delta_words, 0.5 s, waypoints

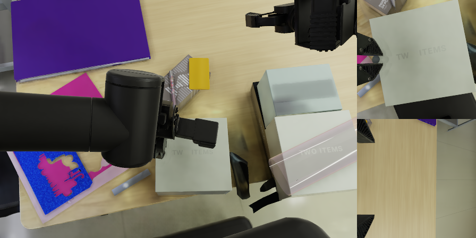R 228 628 492, -13 75 65, 98 -1 21, 108. L -44 728 178, 4 100 -2, -17 -1 -99, 15. Camera 880, 0 94 33, 100 0 0

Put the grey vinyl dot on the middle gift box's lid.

R right 0 tipaway 0 L right 50 down 7 ccw 1 tipright 1 close 7
